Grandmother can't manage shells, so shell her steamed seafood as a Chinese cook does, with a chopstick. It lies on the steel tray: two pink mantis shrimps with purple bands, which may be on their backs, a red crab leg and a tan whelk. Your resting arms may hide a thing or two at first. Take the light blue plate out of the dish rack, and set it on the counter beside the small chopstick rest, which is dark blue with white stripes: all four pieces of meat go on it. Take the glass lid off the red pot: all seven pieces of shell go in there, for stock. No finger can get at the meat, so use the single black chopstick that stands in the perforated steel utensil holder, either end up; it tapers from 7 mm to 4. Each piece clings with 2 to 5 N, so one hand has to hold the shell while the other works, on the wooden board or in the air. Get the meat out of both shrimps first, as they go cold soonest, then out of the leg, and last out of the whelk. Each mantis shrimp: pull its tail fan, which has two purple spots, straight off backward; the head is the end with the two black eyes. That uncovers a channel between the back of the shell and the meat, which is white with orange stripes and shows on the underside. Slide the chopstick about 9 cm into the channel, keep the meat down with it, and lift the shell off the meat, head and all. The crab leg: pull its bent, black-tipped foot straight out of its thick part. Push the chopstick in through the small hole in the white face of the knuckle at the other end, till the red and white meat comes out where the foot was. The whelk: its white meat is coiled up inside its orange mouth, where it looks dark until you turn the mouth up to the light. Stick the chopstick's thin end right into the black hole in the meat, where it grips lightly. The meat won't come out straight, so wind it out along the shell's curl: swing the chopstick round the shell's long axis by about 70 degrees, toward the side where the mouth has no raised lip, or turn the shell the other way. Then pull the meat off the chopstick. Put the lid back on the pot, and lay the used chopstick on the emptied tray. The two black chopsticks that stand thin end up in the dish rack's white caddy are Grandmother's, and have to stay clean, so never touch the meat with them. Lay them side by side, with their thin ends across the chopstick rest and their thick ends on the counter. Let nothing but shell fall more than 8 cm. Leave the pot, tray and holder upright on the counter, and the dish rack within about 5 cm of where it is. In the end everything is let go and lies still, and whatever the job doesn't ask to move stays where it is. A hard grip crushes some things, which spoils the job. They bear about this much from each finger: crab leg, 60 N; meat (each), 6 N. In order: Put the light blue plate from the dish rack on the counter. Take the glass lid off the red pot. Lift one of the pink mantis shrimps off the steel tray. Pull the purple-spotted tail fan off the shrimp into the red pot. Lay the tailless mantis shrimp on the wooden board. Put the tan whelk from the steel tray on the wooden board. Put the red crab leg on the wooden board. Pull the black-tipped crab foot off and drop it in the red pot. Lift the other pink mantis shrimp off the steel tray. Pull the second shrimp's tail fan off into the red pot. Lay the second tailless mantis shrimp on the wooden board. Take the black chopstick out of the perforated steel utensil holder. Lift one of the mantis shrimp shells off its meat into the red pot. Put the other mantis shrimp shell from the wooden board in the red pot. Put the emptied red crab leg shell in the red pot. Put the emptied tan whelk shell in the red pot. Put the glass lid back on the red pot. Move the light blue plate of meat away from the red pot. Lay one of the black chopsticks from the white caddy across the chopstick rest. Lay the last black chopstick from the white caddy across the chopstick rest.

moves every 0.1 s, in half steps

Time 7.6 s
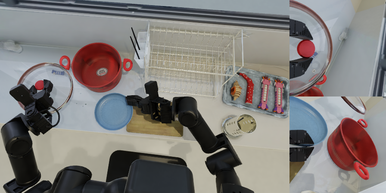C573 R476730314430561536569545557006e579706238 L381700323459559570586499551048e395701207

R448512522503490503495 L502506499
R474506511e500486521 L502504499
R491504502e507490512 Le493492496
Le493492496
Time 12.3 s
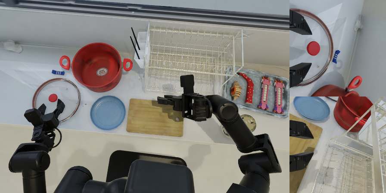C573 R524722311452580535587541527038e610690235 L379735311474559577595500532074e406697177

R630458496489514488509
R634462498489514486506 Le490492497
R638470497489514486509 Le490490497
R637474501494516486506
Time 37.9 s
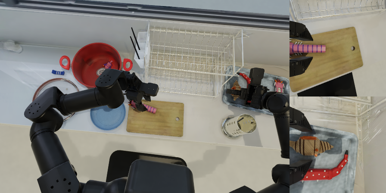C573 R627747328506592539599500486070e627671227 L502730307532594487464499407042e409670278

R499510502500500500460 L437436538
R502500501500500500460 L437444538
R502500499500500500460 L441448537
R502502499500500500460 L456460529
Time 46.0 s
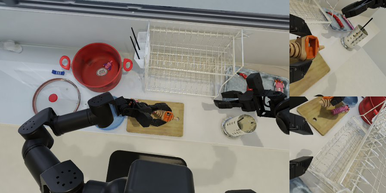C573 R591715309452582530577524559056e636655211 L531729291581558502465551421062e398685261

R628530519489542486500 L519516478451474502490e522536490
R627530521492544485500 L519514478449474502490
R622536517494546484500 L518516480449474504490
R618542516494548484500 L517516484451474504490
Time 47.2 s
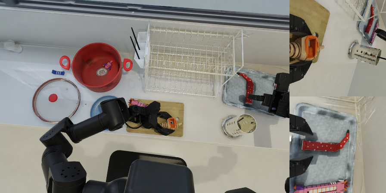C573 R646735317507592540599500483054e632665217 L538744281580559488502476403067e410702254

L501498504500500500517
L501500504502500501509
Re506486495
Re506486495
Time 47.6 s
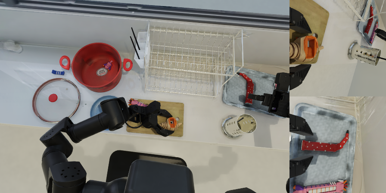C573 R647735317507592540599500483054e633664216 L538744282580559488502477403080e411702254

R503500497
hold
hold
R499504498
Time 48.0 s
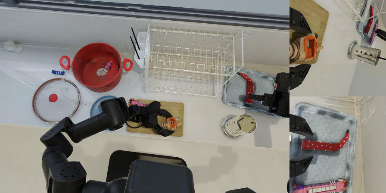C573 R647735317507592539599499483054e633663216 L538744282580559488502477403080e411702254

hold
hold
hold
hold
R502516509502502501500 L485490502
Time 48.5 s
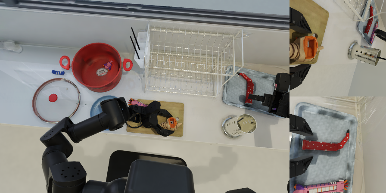C573 R647735317507591540599499483054e633664217 L538744282580559488502477403080e410701254

R502534515 L470478504
R502560521498504501500 L447462511
R500574527 L433450514
R498562529 L433440530507504506500
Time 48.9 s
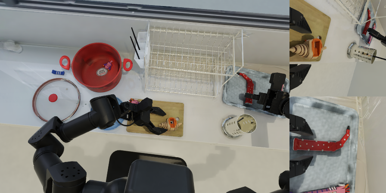C573 R648746322508592539598500481054e630669221 L527736284579560487502477403080e403695255

R500548521 L436436542509510511500
R501524511500502500460 L451428561516514515488
R499508504500502500460 L458432571519516520488
R500500500500500500460 L465430575520518523483
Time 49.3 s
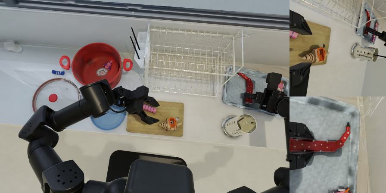C573 R648750324508592539598500480032e628671224 L517723294570570486493487401071e401684264

R501502498500500500470 L465434575520520523488
R500502500500500500470 L468436572520520523486
R502502501500500500470 L467440570519516522490
R500488500 L476452553514512517490
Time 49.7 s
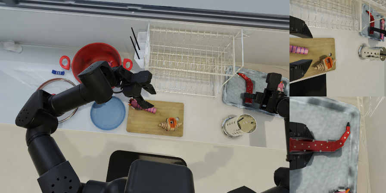C573 R648751324508592539598500480032e628671224 L510711308556582487481498402056e405670275

R500474500 L482466541509510511494
R499454502 L491484518505506506500
R503438505 L496494507
R503442505
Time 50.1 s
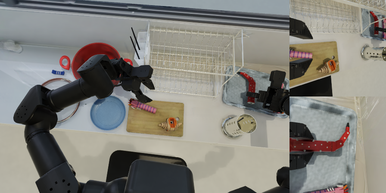C573 R648743323508592539598500480032e629668224 L509708312553584488478500403052e406666278

R503454505
R501476504
R499488504
R499494502
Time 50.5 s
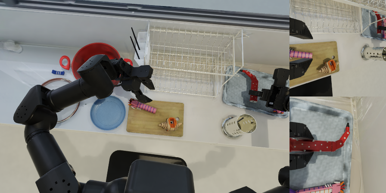C573 R648739323508592539598500480032e630667224 L509708312553584488478500403052e406666278

hold
hold
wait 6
R499496496499492498490 L505510497500496500500
R498492491495484496490 L509518492
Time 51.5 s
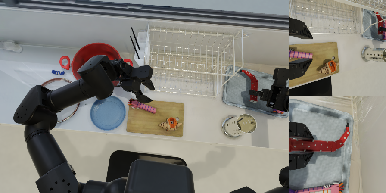C573 R648738323507592539599500484032e630666224 L509709312553584489479500402052e406666278

R500484485492472493490 L512520489498494499500
R499478481488462490490 L514518489500494500500
R503470476485454487490 L510510493
R500470473483448487490 L506502495
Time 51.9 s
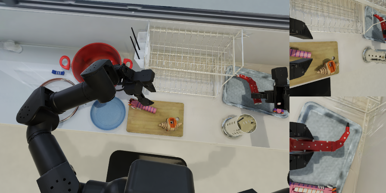C573 R647733319501595531599494514032e632659223 L511712310553584491482500402052e407668277

R500468473483446487490
R500468473485444487490
R502468471485444487490
R503470470483446487490
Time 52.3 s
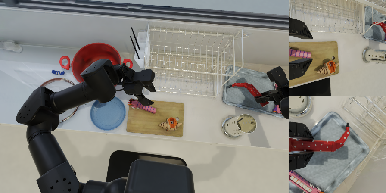C573 R647726313499598520585490552032e634651220 L511712310553584491482500402052e407669277

R498472470483446487490
R496472472485446487490
R482468470487446494490
R465464471487444500490
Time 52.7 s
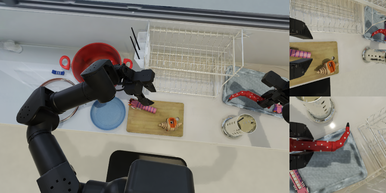C573 R643720307498600509557494582032e636648216 L511712310553584491482500402052e407669277

R430460475492450514490
R402458480496456528490
R382460489501470538490
R377464493502484542490
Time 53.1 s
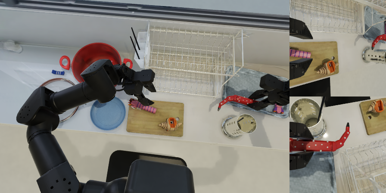C573 R622712303474597504533505594032e636646213 L511712310553584491482500402052e407669277

R372474496502492542490
R371482498502496542490
R372490496502498536490
R372498496504500530490
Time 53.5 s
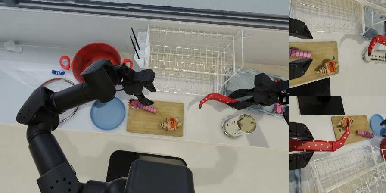C573 R595707303448585506529511595032e636647212 L511712310553584491482500402052e407669277

R367510490503502520490
R370518487503504511490
R367526486503504503490
R369534485502504494490
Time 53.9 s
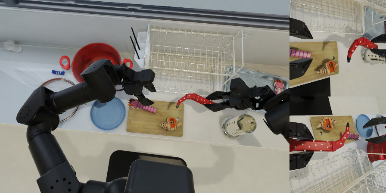C573 R569711302444582511533510594032e635649216 L511712310553584491482500402051e407669277

R368542482502506486490
R370546483502508480490e465558592
R382544482502504480490e448568606
R388540484501504482490
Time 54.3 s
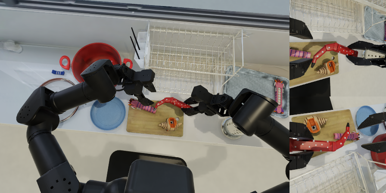C573 R547720300458589516541503591032e628658232 L511712310553584491482500402051e407669277

R420532489501504484490
R434520491501500490490
R471510500e476506531
R486504498e498488508
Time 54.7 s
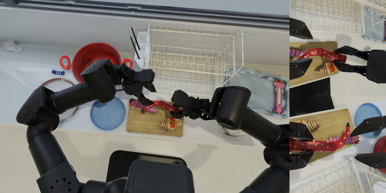C573 R536724298463592517542500591032e619666244 L511712310553584491482500402051e407669277

R505500506
R501500504
hold
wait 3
L507514498499498498500
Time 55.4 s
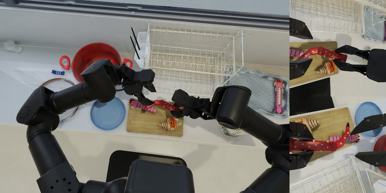C573 R537724298464592517542500591032e620664244 L511712310554584491483500402051e407669277

L514528496
L524546490499498498500
L532556489
L527554487
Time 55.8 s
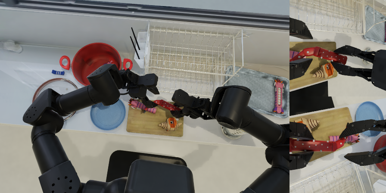C573 R537724298464592517542500591032e620664244 L516721309555583492484501401051e409674277

L522540490
L509522496500498500460
L503510497500500500460
L498502499500500500460
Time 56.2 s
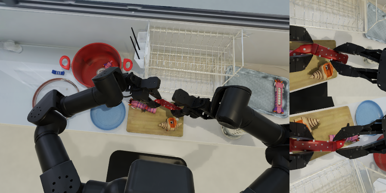C573 R537724299464592518543499590032e620664244 L518725308555583491484500401029e411676277

R497500495 L498500501500500500472
R497500495 L498500501500500500473
R497500495 L498500501500500500473
R497500495 L490500507500498500473
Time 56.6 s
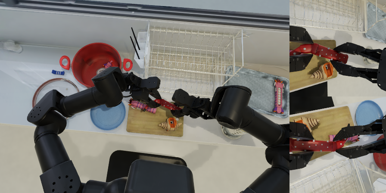C573 R537724299464592518543499590032e620664244 L518724308556583491484500401028e410676276

R497500497 L480502513
L471502521
L465502525
L468502524
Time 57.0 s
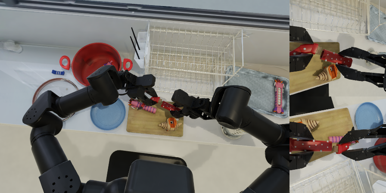C573 R536724298463592517542500591032e620664244 L513725311556583492485500401028e407675275

R503502503 L473500515
R503502503 L485498508
R503500503 L495498503
hold
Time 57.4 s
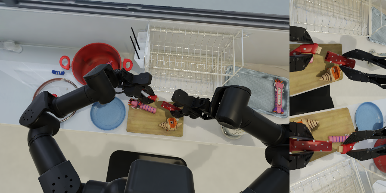C573 R536724298464592517542500591032e620664244 L510725313555583492485500401028e405674274

hold
R505514506500494500490 L487488502
R508526509500486500490 L475476507
R512546510500472500490 L450460521500494500490
R517560513500462500490e520474483 L433450528499488498490
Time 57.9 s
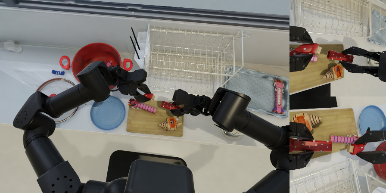C573 R537730301460591512528499596032e622662242 L503720315556583492487499401028e401671272

R522578509499464498490 L411454549497470495490
R522586509499470498490 L397462559494456492490
R512572503496482499490 L389472565492450491490
R507556498496494499490 L389476567492446491490
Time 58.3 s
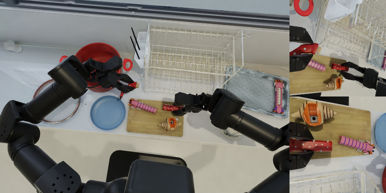C573 R541744303460592505511500599032e623662240 L483712327561579506517495402028e390667263

R499526498500498500516 L395482575493446490490
R499510498500500500516 L397484582493448488490e479506467
R498500501500500500514 L406494593494450486490e492516479
R498500499500500500506 L414498602497450482490
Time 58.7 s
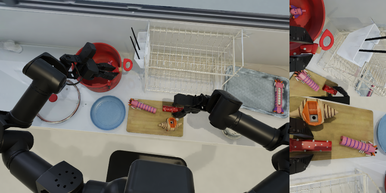C573 R540747303460592504511500599045e623663240 L463709344562574526551488415028e386668257

R506482500 L429504608499454481490
R515464498 L436508612502458480490
R534436499499502502500 L445528609502460478490
R548418499498504501500 L446544607502462478490
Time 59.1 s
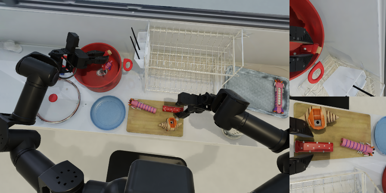C573 R545739301460591503511502599046e626659237 L451712367561564546571480433028e389674259

R574406505495510503500 L466572567500476485490
R588402505492514506500 L481588536500486494490
R601404505492518506500 L493578510499494498490
R603406505492518506500 L498564499
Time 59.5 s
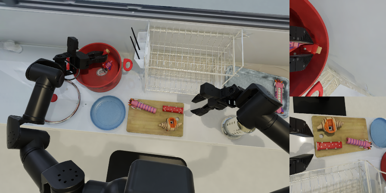C573 R562721300457590500520509598046e632650228 L447726375560561552576477439028e394680260

R605408506490518505505 L501530498498500499522e511518499
R607410511491520504505 L503514497498500499522
R613420521494524498505 L502500499501500498519
R615428527497526495500 L501500498500500500509
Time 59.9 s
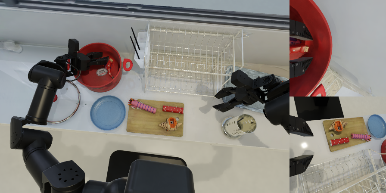C573 R584705302456590500534516593050e635645221 L447729374560561552576476440047e395682259

R618444539499530489500e501496498
R619454549503532484500e497500510
R612474558504534478500
R612488564506534473500
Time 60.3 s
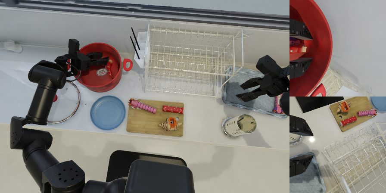C573 R610697313471595511556507582051e634644223 L447729374560561552576476439048e395682259

R606498571509534469500
R603508576510534467500
R602514580511534464500
R602516580511536464500
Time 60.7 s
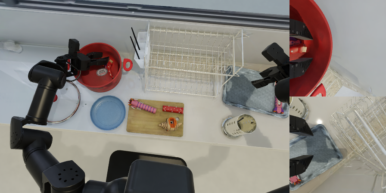C573 R632699328500597523574484565051e630644233 L447729374560561552576476440048e395682259

R600518577511536464500
R603520576510536465500
R605532562513538470500
R611542549516542475500
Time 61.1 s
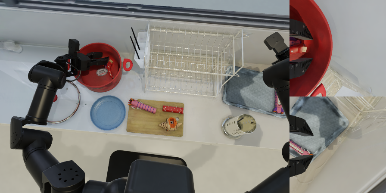C573 R655702343531591529582459540051e622648246 L447729374560561552576477440048e395682259

R609558517519546491500
R602572492524548505500
R590584449527544521500
R569590427530536532500
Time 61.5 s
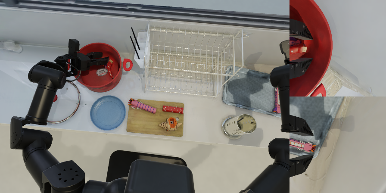C573 R674715341536587535591459506051e620659245 L447729374560561552576477440048e395682259

R564584402532530539500
R551580396533526543500
R544570398528522539500
R540564405523520534500
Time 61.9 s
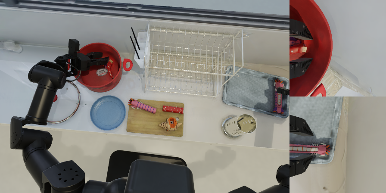C573 R683729323518585549598488484051e629669223 L447729374560561552576477440048e395682259

R527550429518514524500
R523540444512510516500
R510520472506504508500
R504510487
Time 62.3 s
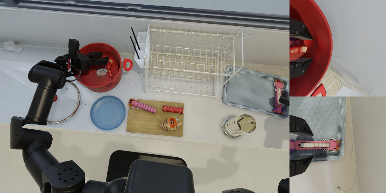C573 R687736314514583554597499477051e630672213 L447729374560561552576477440048e395682259

hold
hold
R497498503
R497498503
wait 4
R503514511 L498486499
R504530522 L495474496
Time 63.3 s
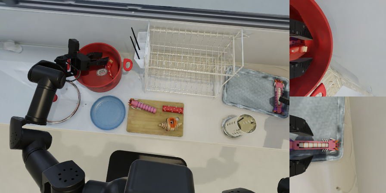C573 R687737315513582555597499478051e630673215 L447728374560562551576476440048e394682259

R505554533499500502495 L492454498
R507566542499500502495 L491442495
R504556537 L491436495
R501542532 L491438495
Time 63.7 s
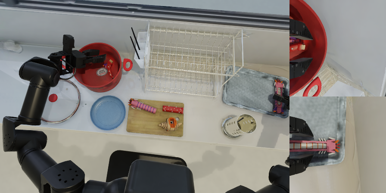C573 R689748322513583555598500478047e626675224 L445718372560562551576476440048e391678258

R503520518500500500460 L495448496
R500508506500500500460 L494458498
R502498501500502500463 L498476499
R502500499500502500473 L499490502
